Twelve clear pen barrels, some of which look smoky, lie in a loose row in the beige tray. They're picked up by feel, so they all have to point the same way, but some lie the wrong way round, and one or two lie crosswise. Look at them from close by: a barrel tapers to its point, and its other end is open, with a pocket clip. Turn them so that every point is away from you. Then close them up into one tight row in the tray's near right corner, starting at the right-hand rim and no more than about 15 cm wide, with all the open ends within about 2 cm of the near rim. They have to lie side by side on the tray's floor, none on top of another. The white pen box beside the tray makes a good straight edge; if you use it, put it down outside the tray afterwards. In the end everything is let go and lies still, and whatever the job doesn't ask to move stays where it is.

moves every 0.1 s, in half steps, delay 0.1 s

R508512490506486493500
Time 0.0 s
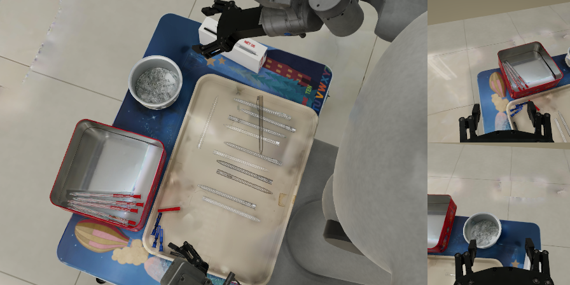C575 R496724365420558516521503598071e625673330 L479722258429555543552501585071e587654189

R518526481511474486500
R525532478514468483500
R526534475514468483500
R524534476514468483500
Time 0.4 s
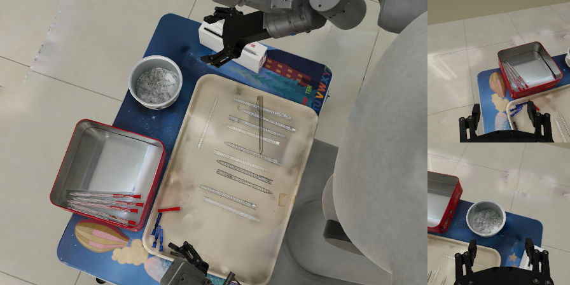C575 R499728361423564506503494600071e627671338 L479722258429555543552501585071e587654189

R524534476512468484500
R523530479512468484500
R523530479514468483500
R521528478515468485500
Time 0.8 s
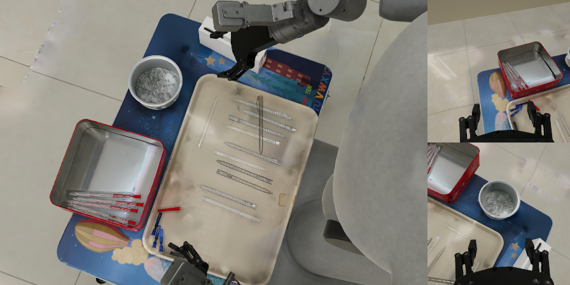C575 R505736356433574495476484596071e627668351 L479722258429555543552501585071e587654189

R521530478512468484500
R522530477512468484500
R521528479515468485500
R521530478515468485500
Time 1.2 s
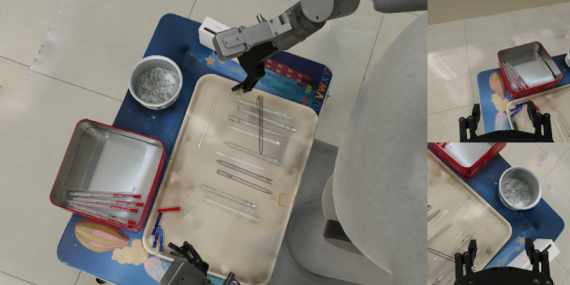C575 R509741352443581489455480587071e625666361 L479722258429555543552501585071e587654189

R521530478512468484500
R521530479512470484500
R520528482515470485500
R521528479513468485500
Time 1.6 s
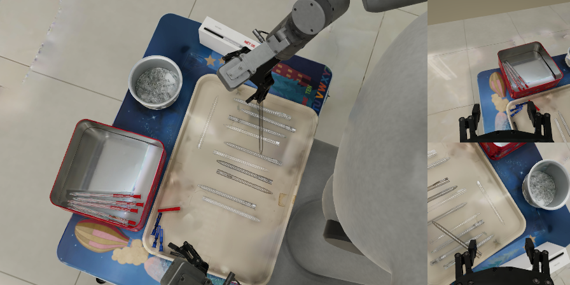C575 R514747347456589486434479573071e619665370 L479722258429555543552501585071e587654189

R519528478513468485500
R520528480514468483500
R520528480512468484500
R518528481513468485500
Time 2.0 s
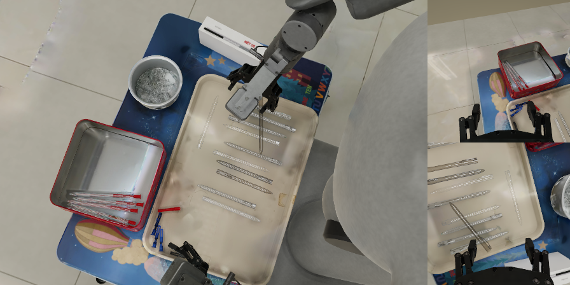C575 R520754342472595486415483550071e610665377 L479722258429555543552501585071e587654189

R520528480515468485500
R517528479513470485500
R517528479513470485500
R508516488507482492500
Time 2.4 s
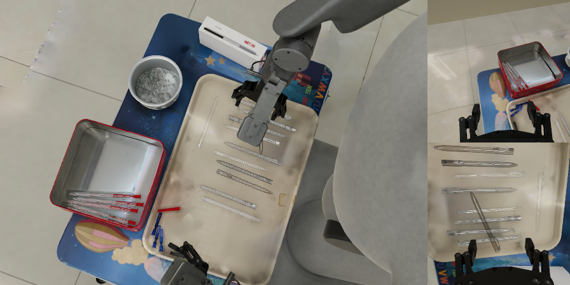C575 R525761338486599492405489528071e601667379 L479722258429555543552501585071e587654189

R504516489506484493500
R507522492508480490500
R506522489507480490500
R499512494505490496500
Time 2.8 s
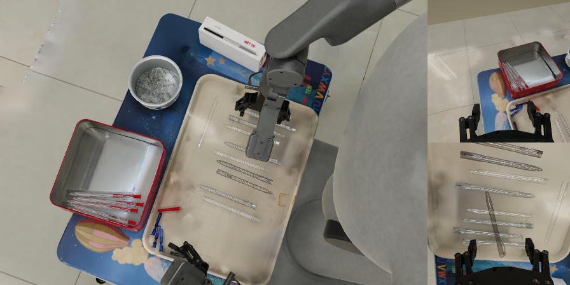C575 R526765336493600495401494515071e595669379 L479722258429555543552501585071e587654189

R501510497505492496500
R503512497504490494500
R503514497504488494500
R503514497505488496500
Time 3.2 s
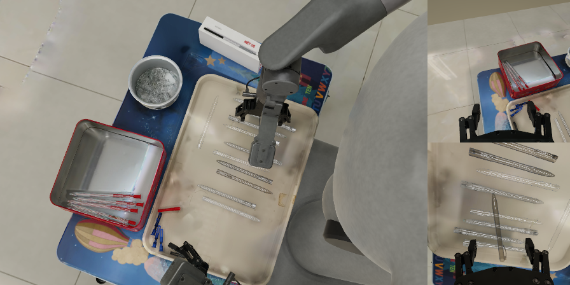C575 R527767336497600498400497509071e591671379 L479722258429555543552501585071e587654189

R502514495505490496500e469500505
R502512495504490494500e468498508
R496504502504494498500
hold
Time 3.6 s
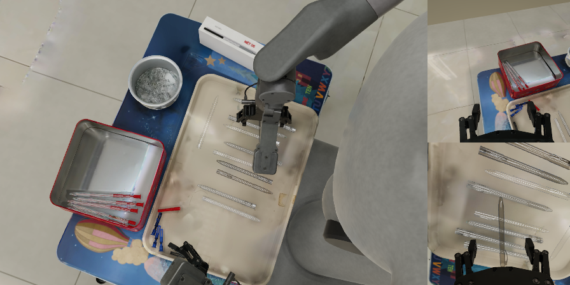C575 R528769335500600500400500503071e587671379 L479722258429555543552501585071e587654189

hold
hold
R499504503500500500460
R498510505500498500460
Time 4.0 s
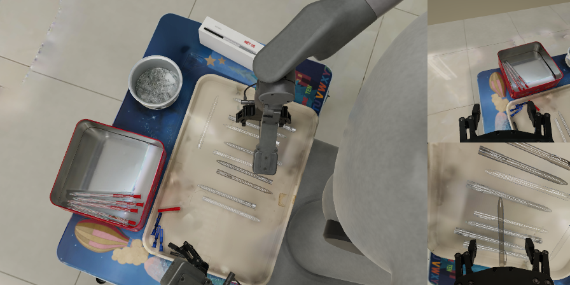C575 R527770335500600500400500502059e586671379 L479722258429555543552501585071e587654189

R497514508500498500460
R497508503500500500476
R498502501500500500487
hold
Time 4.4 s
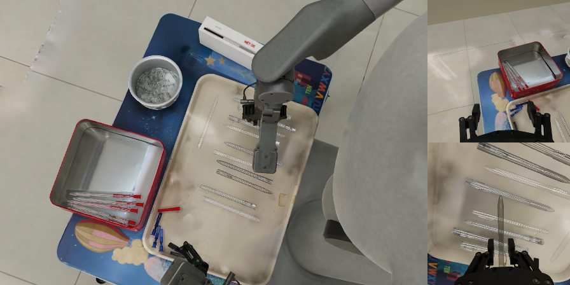C575 R527771336500600501400500501018e586671379 L479722258429555543552501585071e587654189

hold
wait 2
R498506501
R498512501
R498512501
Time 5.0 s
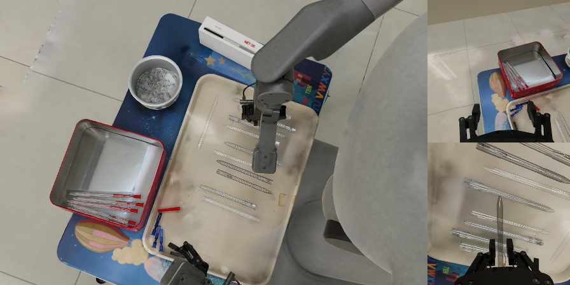C575 R527772336500600501400500501016e586671378 L479722258429555543552501585071e587654189

R500512500500502500500
R502514499
R504514498
R504512498
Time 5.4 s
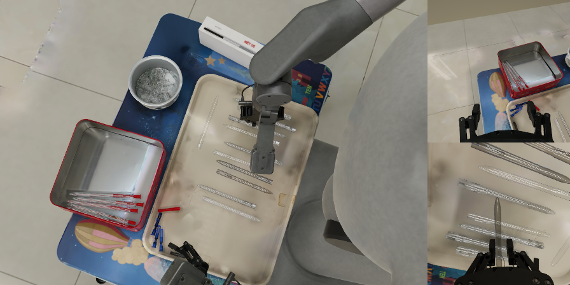C575 R526775336500600501400500502016e586672377 L479722258429555543552501585071e587654189

R504508498
R504508498e493498503
R504508498e493498503
R500506504
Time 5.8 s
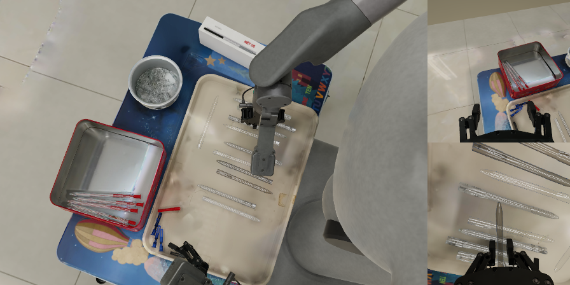C575 R527776335500600500400500502016e585672377 L479722258429555543552501585071e587654189

R500500500
hold
hold
hold
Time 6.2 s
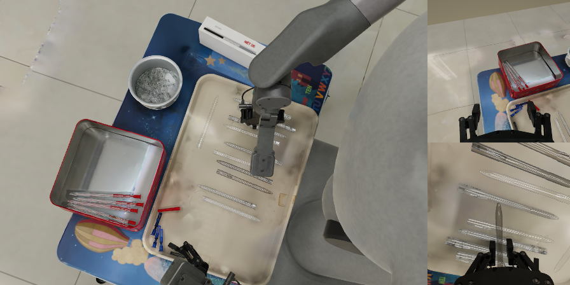C575 R527776335500600500400500502015e585672377 L479722258429555543552501585071e587654189

hold
R500498500500500500484
R500498500500500500484
R500500500498500501493
R501500502500500500493
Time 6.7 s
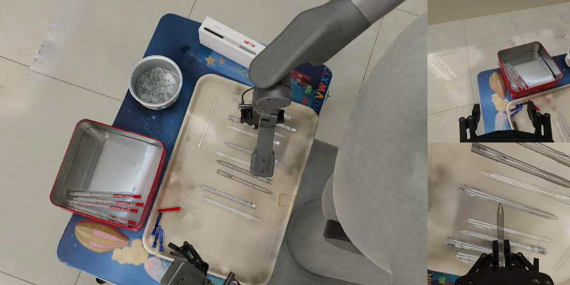C575 R526776335500600500400500502007e585672377 L479722258429555543552501585071e587654189

R503500501500500500493
R502488499
R502476499
R492480473
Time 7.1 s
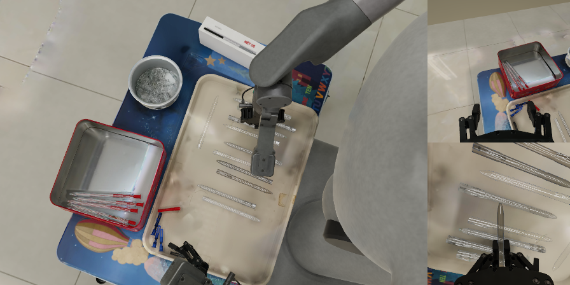C575 R527774335500600500400500502007e584673377 L479722258429555543552501585071e587654189

R479486448
R478490435
R486496465
R496492486483500506494
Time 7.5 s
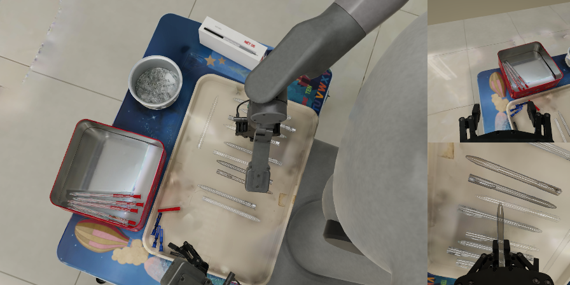C575 R523772326499600500400499502007e583673376 L479722258429555543552501585071e587654189

R499486498469500509494e542474536
R506484508466502511494e553466540
R502482505465502514494
R504484505466502513494
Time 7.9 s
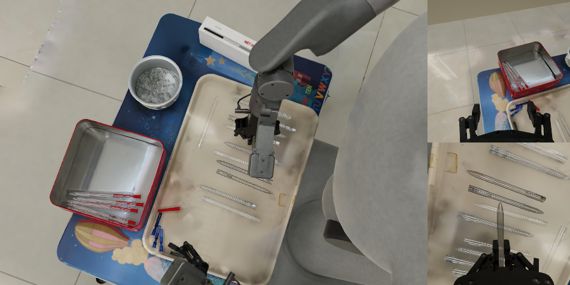C575 R522768324490596474400491503007e589669380 L479722258429555543552501585071e587654189

R507484506466500513494
R507494506474542492494
R507504510484582465494
R504502498485592461494
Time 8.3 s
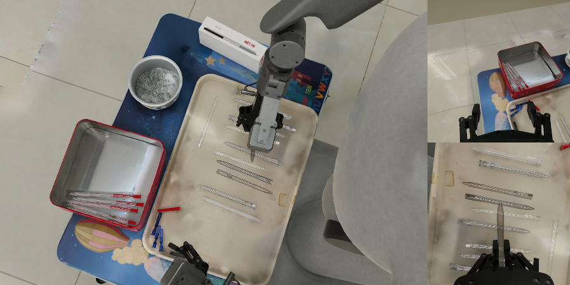C575 R523766325485591461406499534007e598668380 L479722258429555543552501585071e587654189

R501498497483592462494
R505500496482592460494
R503500497485592461494
R502500495485594461494
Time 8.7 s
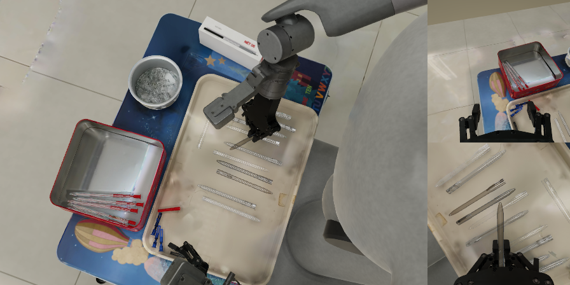C575 R523766326485591461453528584007e604674366 L479722258429555543552501585071e587654189

R502500495483594462494
R504500494480594461494
R504500494480596461494
R507510506507566466494
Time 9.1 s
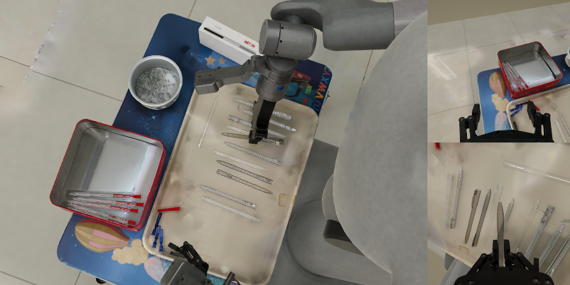C575 R522766325483590461509541591007e608680348 L479722258429555543552501585071e587654189

R514518502524540470494e486516434
R514518496532522475494e479516433
R507514492535508480494e476514441
R498508486522502490494
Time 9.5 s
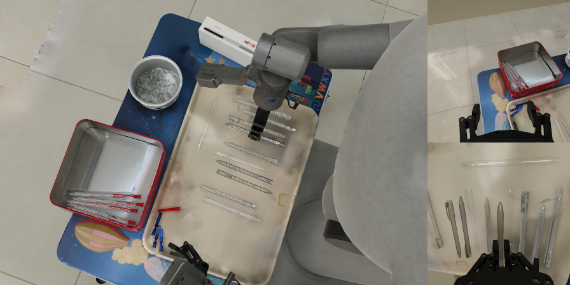C575 R524769327492598480535521591007e606683338 L479722258429555543552501585071e587654189

R495510494521500493494
R500514500526500490494
R497508493518500492494e478506495
R499504494507500497494e489504514
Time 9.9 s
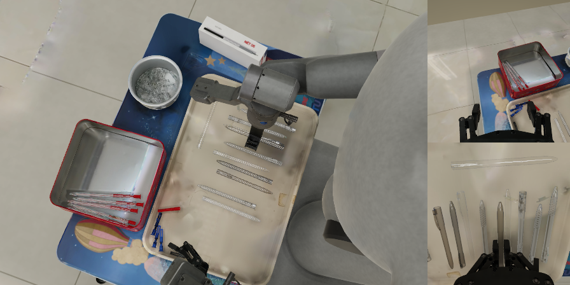C575 R524772325499600498537502593007e601684331 L479722258429555543552501585071e587654189

R499502507
hold
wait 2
R501506497
R502512495
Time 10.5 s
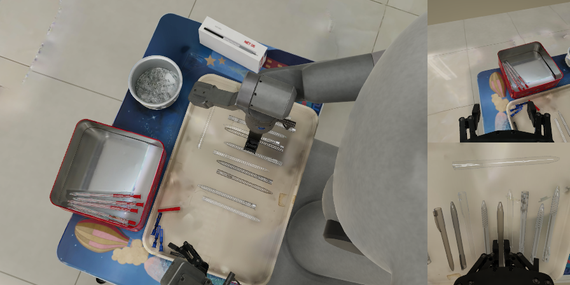C575 R524772326499600500536500593007e600685333 L479722258429555543552501585071e587654189

R501512497
R500512500e490502537
R499512498e489502544
R501510506
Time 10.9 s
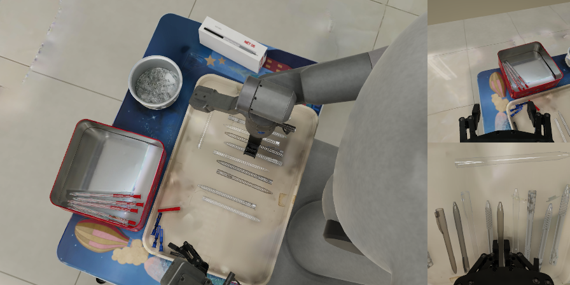C575 R524775325499600500537500593007e599685336 L479722258429555543552501585071e587654189

R501512502
R500514500
R501510502e490500526
R498508501e489500529
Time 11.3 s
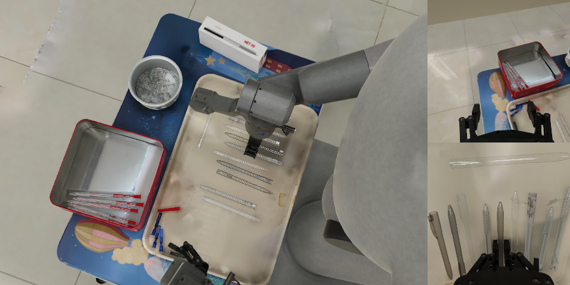C575 R524777324499600499537501593007e598685339 L479722258429555543552501585071e587654189

R500510509
R499506503500500500514
R501504502500500500506
hold
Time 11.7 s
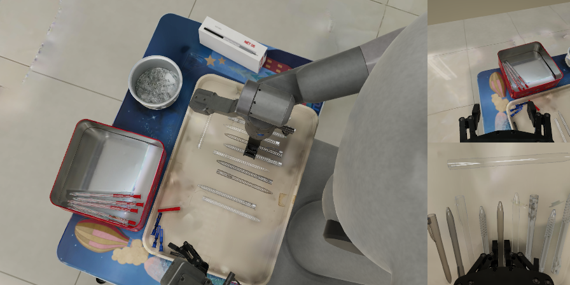C575 R524778325499600500536500593014e597685342 L479722258429555543552501585071e587654189

hold
hold
hold
R501488502
R501476502
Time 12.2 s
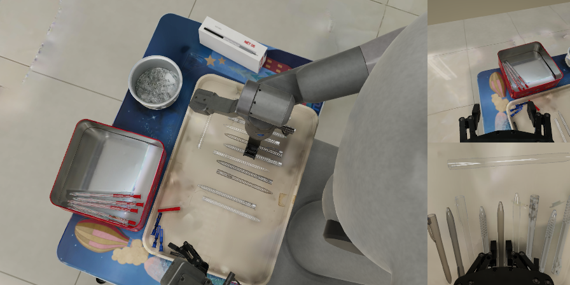C575 R524778325499600500536500593013e598685343 L479722258429555543552501585071e587654189

R506480513
R509490525
R511496530e506494532
R509496520499498498500e502494534
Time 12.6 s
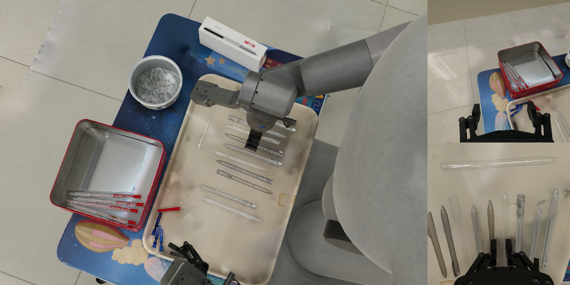C575 R525775328499600500537500593013e599684344 L479722258429555543552501585071e587654189

R505496520
R500494515
R501496513
R504496514
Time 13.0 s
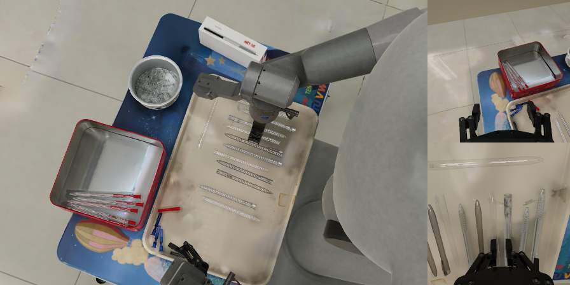C575 R526774332500600500535500594013e600683350 L479722258429555543552501585071e587654189

R504496514e501492530
R504498509500498500500e499492531
R500498509
R497496499
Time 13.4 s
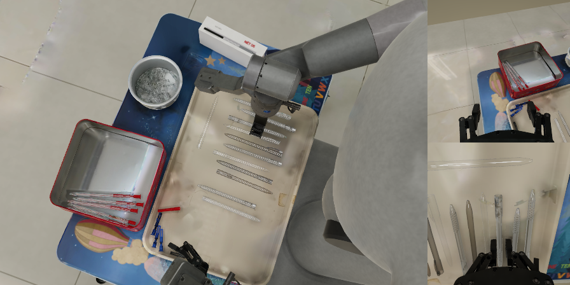C575 R527774335500600500535500594013e600682353 L479722258429555543552501585071e587654189

R498498496
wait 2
R497502497
R495508498
R495514498
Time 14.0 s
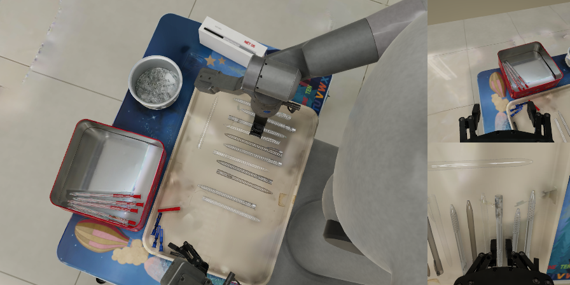C575 R526775335500600500535500594013e599682354 L479722258429555543552501585071e587654189

R498516496e489498516
R499514498e490498517
R499512503
R502508499
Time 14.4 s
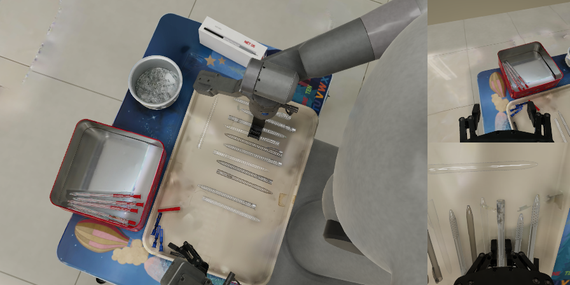C575 R526778334500600500535500594012e597682355 L479722258429555543552501585071e587654189

R499504498
R499502498498498501488
R499500498498498501488
R500498500500500500493
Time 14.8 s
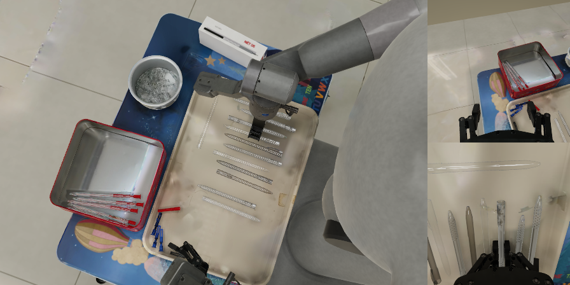C575 R526779334500600500534501594007e597682356 L479722258429555543552501585071e587654189

R500498500500500500493
R499498498500500500494
R499488498
R499476498
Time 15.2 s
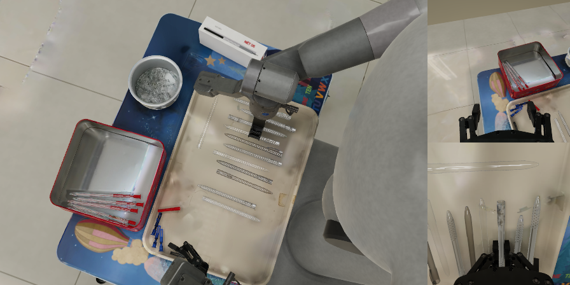C575 R526778335500600500534500594007e597682356 L479722258429555543552501585071e587654189

R501468497
R504466498
R502480499500456500494e483482556
R502494499500410500494e449466602
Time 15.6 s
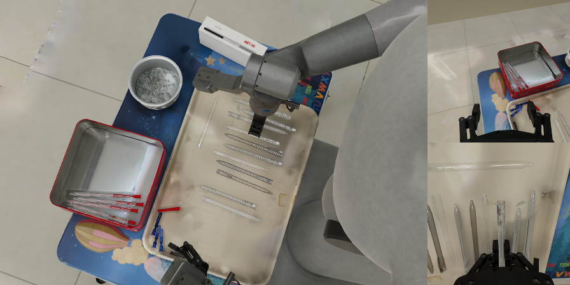C575 R526772334500600499528501596007e597680358 L479722258429555543552501585071e587654189

R497496512503394501494
R495496509503396501494
R495496509503396501494
R495496509503396501494
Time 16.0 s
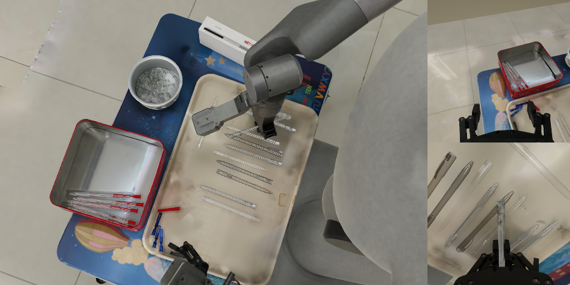C575 R527772333500600498447502585007e579669379 L479722258429555543552501585071e587654189

R490496513503396503494
R492496512503394501494
R494494511504394500494
R493494510503396503494
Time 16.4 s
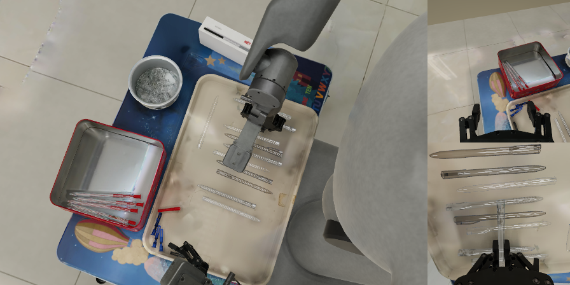C575 R526772334500600499403501523007e556654387 L479722258429555543552501585071e587654189

R494496505503396501494
R496496506503396501494
R494496505503396501494
R497498508502396499494e461474482
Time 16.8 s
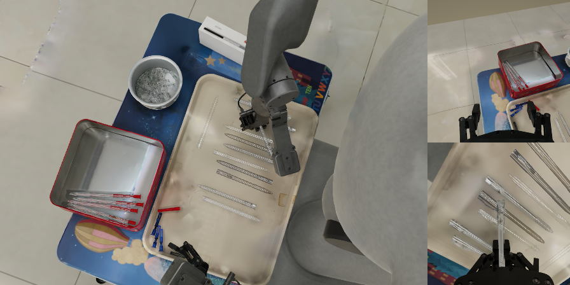C575 R526772334500600499415500448007e539643384 L479722258429555543552501585071e587654189

R495498504503396501494e479486487
R502500504502402499494
R499500498500444500494
R495500502501488502494e497498499
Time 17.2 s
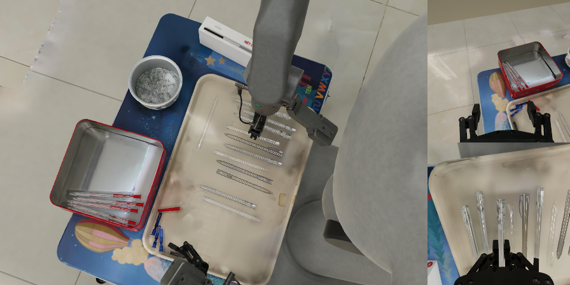C575 R526772334501600500461500408007e533639380 L479722258429555543552501585071e587654189

Re507504506
R503500497
R503500497
hold
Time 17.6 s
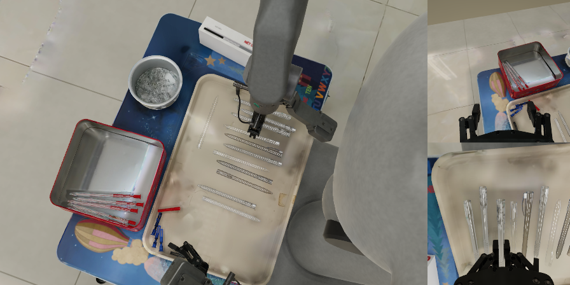C575 R526772334500600500463500407007e533640380 L479722258429555543552501585071e587654189

R503500497
R503500497
R501500497
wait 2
R499506498
R499512498
R501512497e523524512
R501512497e532528517
R504514500
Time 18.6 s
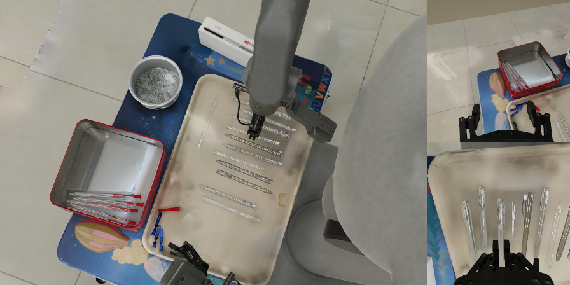C575 R526774334500600500463500407007e535642381 L479722258429555543552501585071e587654189

R501512497
R499512498e526524508
R498514496e533530509
R504512500
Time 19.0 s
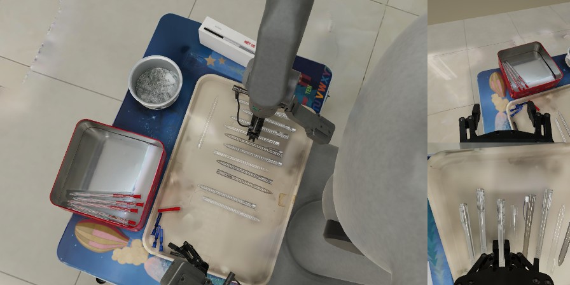C575 R525776334500600500463500407007e539646382 L479722258429555543552501585071e587654189

R502510499
R498510501
R499508498500498500514e520516504
R498504496500498500506e523518507
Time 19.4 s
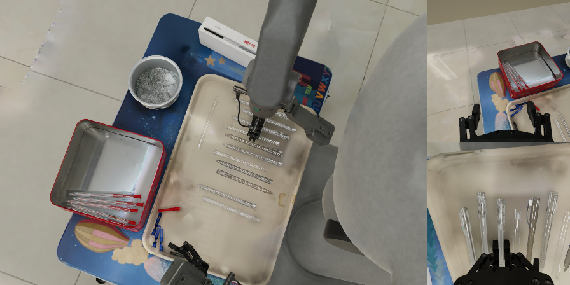C575 R525778335500600500464500407007e541649383 L479722258429555543552501585071e587654189

R504502498
hold
hold
hold
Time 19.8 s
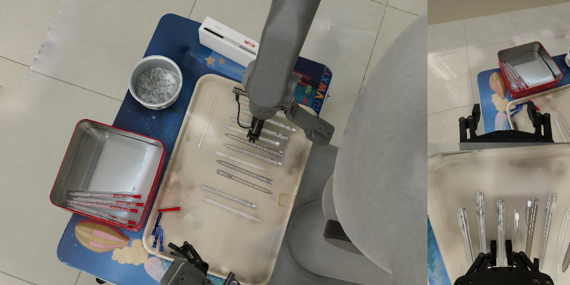C575 R525778334500600500464500407013e544650384 L479722258429555543552501585071e587654189

R501488502
R501476502
R484476474
R472484447
R470488439498498501500
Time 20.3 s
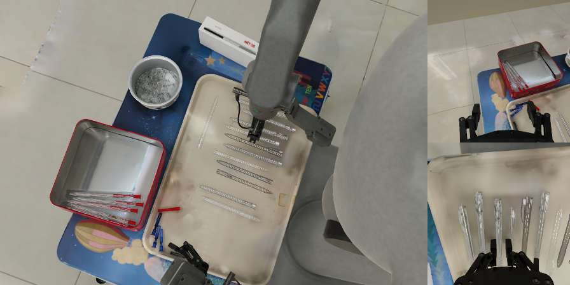C575 R524774329500600501463501407013e543650383 L479722258429555543552501585071e587654189

R479494453e489518476
R483500462e493518479
R486502465498498501500
R488500473
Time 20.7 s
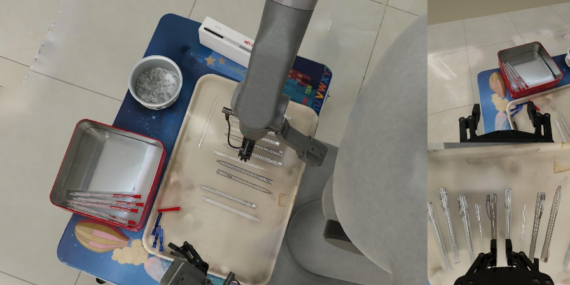C575 R520774321500600500465500406013e540653378 L479722258429555543552501585071e587654189

R491500480
R494502481
R494502483
R493500485
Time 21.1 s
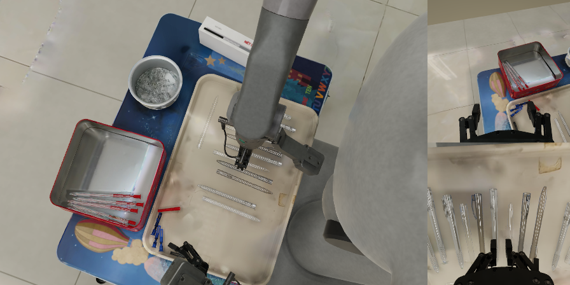C575 R519774318500600500465500406013e538654375 L479722258429555543552501585071e587654189

R493500485
R493500485
R496500491
R498500496
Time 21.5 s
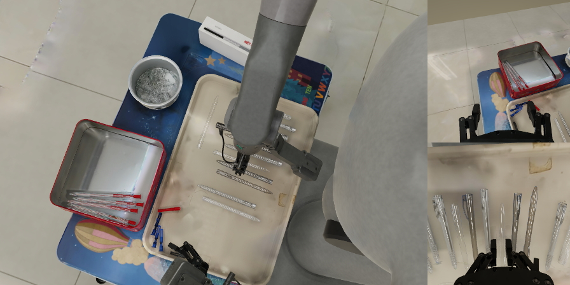C575 R518774315500600500465500406013e537655374 L479722258429555543552501585071e587654189

hold
hold
R494502501500498500500
R487502501
R489506500
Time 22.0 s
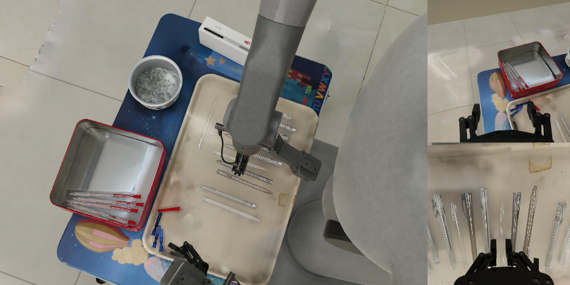C575 R517774316501600500466500406013e537655373 L479722258429555543552501585071e587654189

R491508500
R497514499
R501518497
R502516499
